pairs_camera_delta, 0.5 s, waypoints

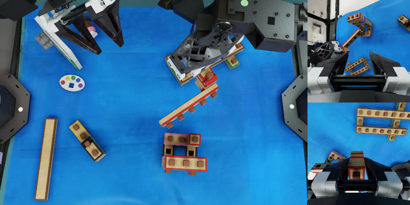R 101 -88 594, -2 21 98, 83 -54 13, 31. L -89 -107 482, 46 74 50, -83 14 55, 51. Camera 770, 1 -23 -97

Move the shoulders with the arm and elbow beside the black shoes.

R: position x=-2 y=+9 z=+101 rotation rx=-0.1 ry=+0.6 rz=+2.0 grip=-31 | L: position x=+0 y=+0 z=+0 grip=+1
